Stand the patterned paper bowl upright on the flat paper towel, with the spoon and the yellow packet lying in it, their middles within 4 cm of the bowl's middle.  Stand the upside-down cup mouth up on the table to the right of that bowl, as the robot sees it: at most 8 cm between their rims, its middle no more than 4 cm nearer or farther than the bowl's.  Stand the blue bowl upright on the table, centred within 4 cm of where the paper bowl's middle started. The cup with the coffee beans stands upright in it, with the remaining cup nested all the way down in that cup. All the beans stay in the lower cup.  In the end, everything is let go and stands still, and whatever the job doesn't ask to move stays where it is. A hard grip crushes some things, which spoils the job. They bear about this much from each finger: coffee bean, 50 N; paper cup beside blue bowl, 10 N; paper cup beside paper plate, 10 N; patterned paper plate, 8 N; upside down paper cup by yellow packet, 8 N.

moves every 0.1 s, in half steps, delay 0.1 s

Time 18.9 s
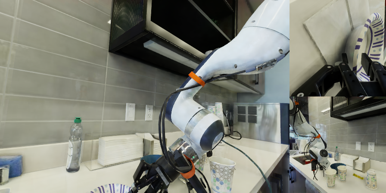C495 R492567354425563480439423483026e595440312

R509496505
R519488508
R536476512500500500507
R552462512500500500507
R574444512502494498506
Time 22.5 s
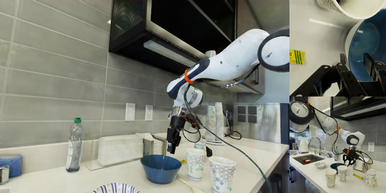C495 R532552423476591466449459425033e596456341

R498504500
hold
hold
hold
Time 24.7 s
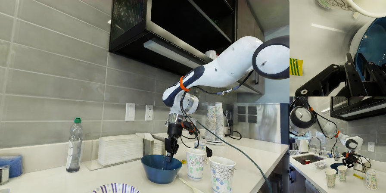C495 R531562421480592465447460425008e592460342

R492502499503502508500
R494502499503502506500
R496504496501502506500
R498504496
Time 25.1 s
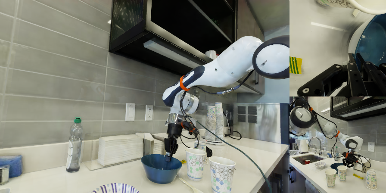C495 R530562422479592466447460425004e592460342

R498504496
R498504496
R498504496
R500486496
R500468496
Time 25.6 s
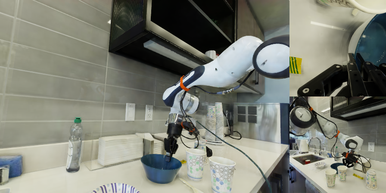C495 R529562422478592466447460425004e592460342

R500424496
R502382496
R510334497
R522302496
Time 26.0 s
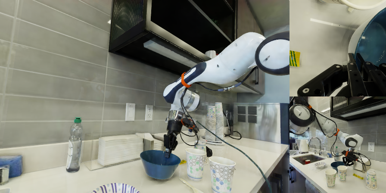C495 R528555422476592468448460425004e594457341

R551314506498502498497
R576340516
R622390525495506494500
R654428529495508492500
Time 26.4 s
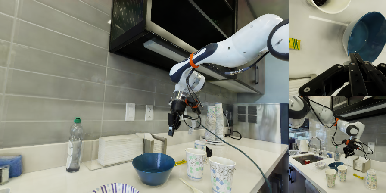C495 R533530424474591469447459425000e601450338

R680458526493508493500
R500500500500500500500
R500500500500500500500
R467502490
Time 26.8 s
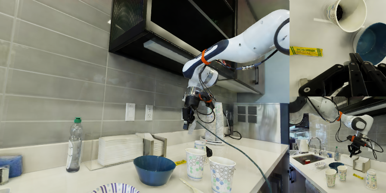C495 R551524431473592470442460429000e608446338

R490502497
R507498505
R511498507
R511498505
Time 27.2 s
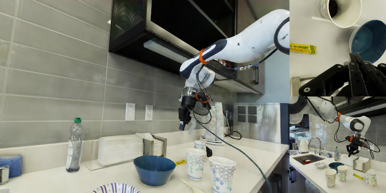C495 R545525429472591470444459428000e606446338

R498504504500500496532
R486512504500500496532
R459542495499498494530
R434570487499496494521
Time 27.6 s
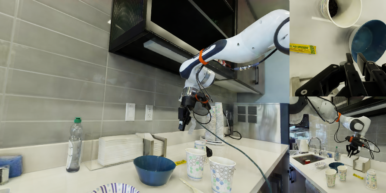C495 R544525428473591470444459427016e606447338

R415602481497494492512
R407620478497492492500
R421618479497492492500
R435604481497494494500
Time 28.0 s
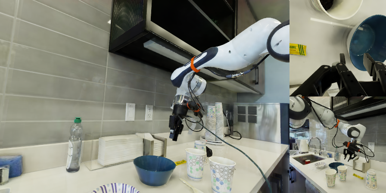C495 R533539424476592468446460426033e601451340

R459572491
R473544497
R486516504
R495500507
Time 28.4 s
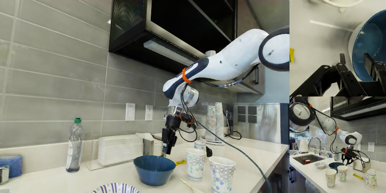C495 R526553421478592466447460425033e596456342

R497494508
R497492506
R497492506
R497492506
R497492506
R497492506
R497492506
R499494506
R499496506
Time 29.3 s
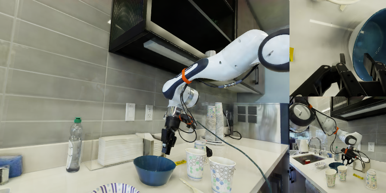C495 R526553421478592467447460425033e595457342

hold
hold
hold
hold
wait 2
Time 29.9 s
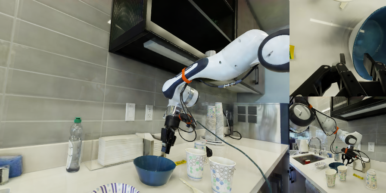C495 R525552422477592467447460425033e595457342

hold
hold
hold
hold
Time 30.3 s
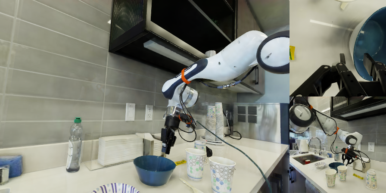C495 R526552422478592467447460425033e595458342

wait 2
R497514490
R490530483
R485546476
R483558472
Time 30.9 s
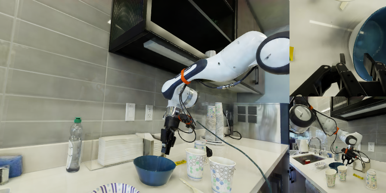C495 R525554421478591466447460425033e594458342

R483558476
R486554479
R490536487
R495520492504502504500
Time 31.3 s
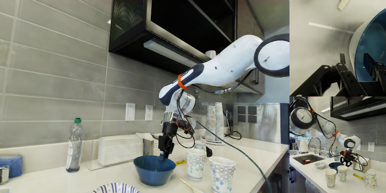C495 R523561418480591465447459426033e592460342

R498508496505500506468
R500504498505500506468
R500502498505500506470
R500502496504500504480
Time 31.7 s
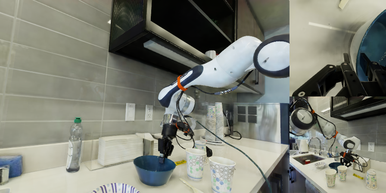C495 R522563417479591465446460426021e592461342

R502502496504500504489
R502502496
R502504496
R502504496
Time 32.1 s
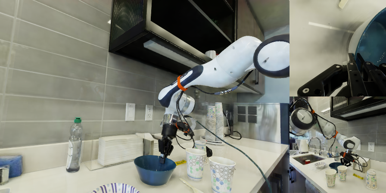C495 R522563417479591465446460426004e592461342

R502502496
R502502496
R502504496
R502504496
R502504496
R502504496
R502502496
R502504496
R504504496
R504504496
R504504496
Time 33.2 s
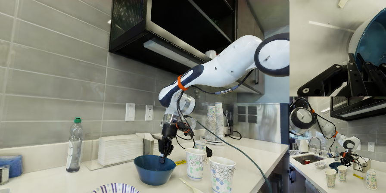C495 R522562418479592466446460426004e592460342

R504504496
R504504496
R504504496
R504506496
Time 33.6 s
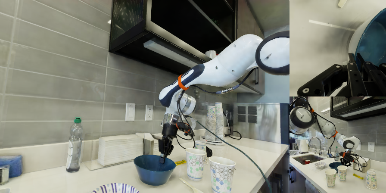C495 R522562417478592467446460426004e592459341

R504506498
R504506498
R504506500
R504506500
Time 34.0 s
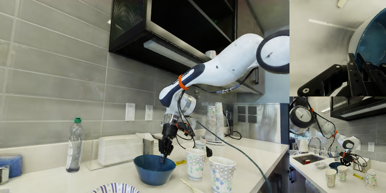C495 R522562417477592467447460425004e593458341

R508490497
R513474494
R532430484500502500496
R550388476500504500496
R568344464500508500496
R583314454498510500497
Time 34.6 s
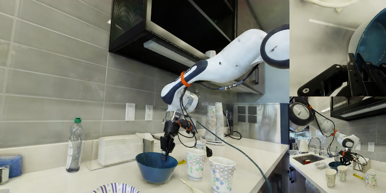C495 R525557416477592468447461425004e596454338

R607312448496512498497
R625320446494514497497
R650354459494516497497
R668382473494516497497
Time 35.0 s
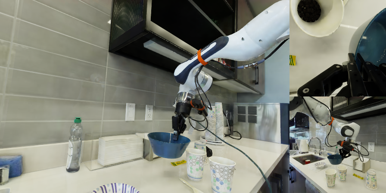C495 R538532413475592471444461427004e608440329

R682422492494516499497
R690448505492516499497
R691474517494512499497
R690490523494510499497
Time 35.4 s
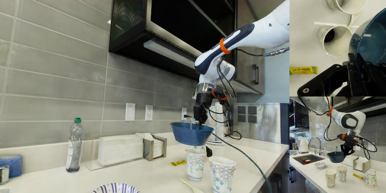C495 R560522413473592472439461431004e620433323

R684504530494510501497
R679510534494510501497
R672528541496510500497
R664542548496508498497
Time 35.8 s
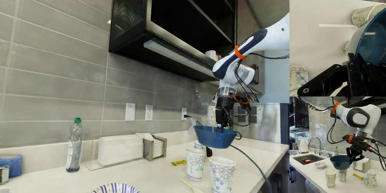C495 R591525419471592474434461436004e627432323

R641572553496508498497
R619596557496508498497
R583614555496506498497
R558624550498506498497
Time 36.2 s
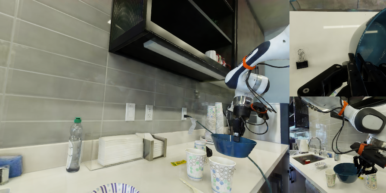C495 R611534423470592474432460439004e629433327

R535616542
R520606536
R509576529
R503554526
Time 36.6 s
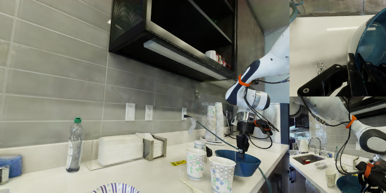C495 R619556427471592473430460441004e625440338

R501530524
R500516522
R500502522
R502500522
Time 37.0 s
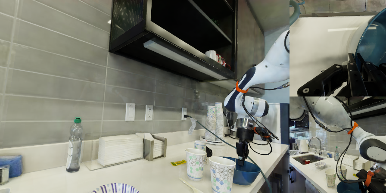C495 R619562427471592473430460441004e624443342

R502498522
R502498522
R502498522
R502498522
R502498522
R502498520
R502500518
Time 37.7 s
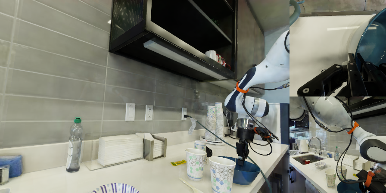C495 R619562428470592473430460441004e624443342

R500500514
R499500510
R499500510
R499500508
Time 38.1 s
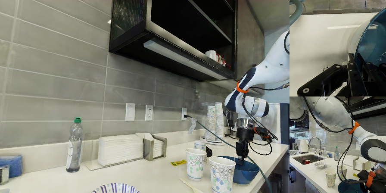C495 R619562429469592474430460441004e624443342

R501500508
R501500506
R500500504
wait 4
R500500502498500500524
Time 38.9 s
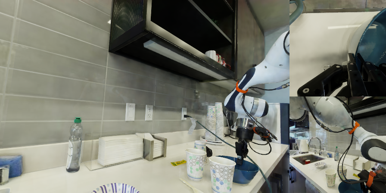C495 R619562430469592474430460441004e624443343

R502500502498500500524
R502500500498500500523
R500498498498500500514
R502478502
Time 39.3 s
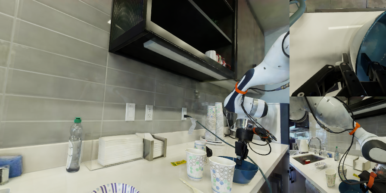C495 R619563430470592474430460441024e623444343

R507460507
R513436513498500502512
R521420512496500502512
R500416500500502498510
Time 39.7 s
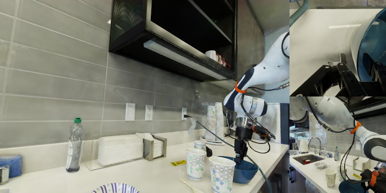C495 R620560433469592475430461440035e624444344

R476418487501502492500
R423420462506506483500
R377422441510510479500
R342430423513512474500
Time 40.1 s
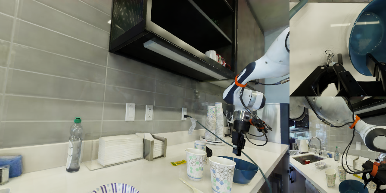C495 R619553436471593477429463440041e625443342

R329440409517512474500
R330450398517512474500
R340456397519514476500
R348460400519514476500
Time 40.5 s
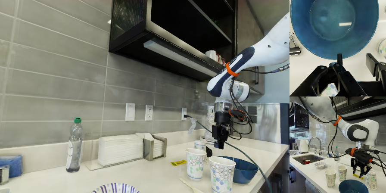C495 R589544428485598486422479441041e621435328

R354462404520514478500
R374472414518514480500
R391484426516512482500
R433500445513510487500
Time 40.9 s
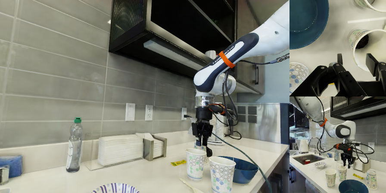C495 R567540418494600494418492443041e619432320

R468512463509508491500
R498510478506508495500
R513506489504506496500
R515502490504504496500
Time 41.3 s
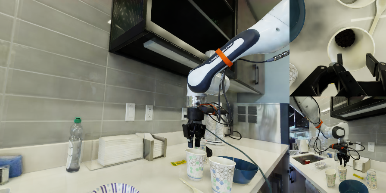C495 R556541412499600499417498445041e617432318

R513498490
R513498490
R513498490
R511498491
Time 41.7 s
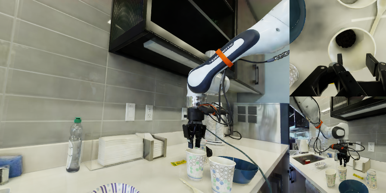C495 R556542412499600499417499445041e617432318

R511498491
R509498489
R509496489
R507496489
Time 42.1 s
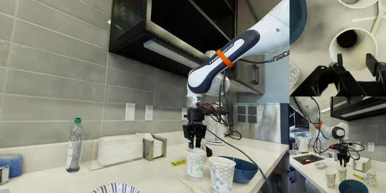C495 R557542412500600499416500445041e617432318

R507496489
R507496489
R507496489
R507496489
R507496489
R505494489
R505492491
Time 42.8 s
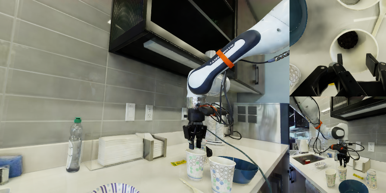C495 R557542412501600500416501446041e617432318

R503492494
R502494496
hold
hold
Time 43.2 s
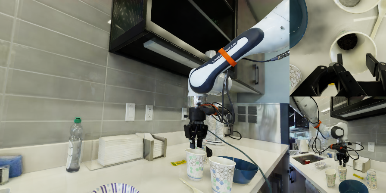C495 R558541411501600500416501446041e618431317

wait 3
R502506502
R502512500
R502516498
R502520498
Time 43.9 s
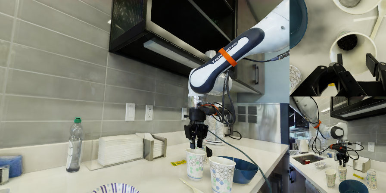C495 R558542410501600500416501446041e618431317

R500522500
R498522502
R496522504498500500510
R496524504498500500510
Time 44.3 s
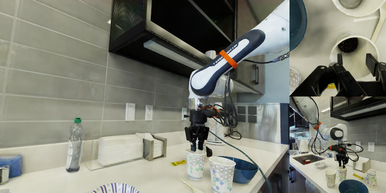C495 R559544410501600500416501446041e618431317

R495526507498500500509
R495528507
R493530507
R493530507
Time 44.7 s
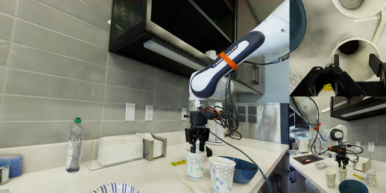C495 R559546409501600500416501446051e618431317

R491530507
R491530507
R491526507
R491526505
